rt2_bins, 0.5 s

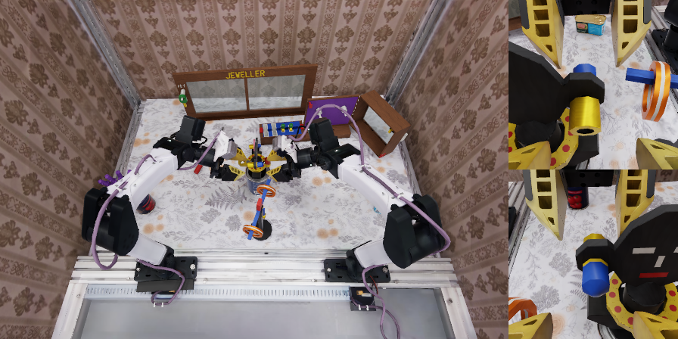R 262 -36 224, 3 91 -42, 100 -4 -2, 45. L 264 52 223, -6 -91 -40, -100 6 2, 48. Camera -172 -22 947, 50 4 -86, 2 -100 -4

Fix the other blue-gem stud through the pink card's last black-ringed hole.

0 128 128 128 128 128 128 128 128 128 128 128 128 128 124
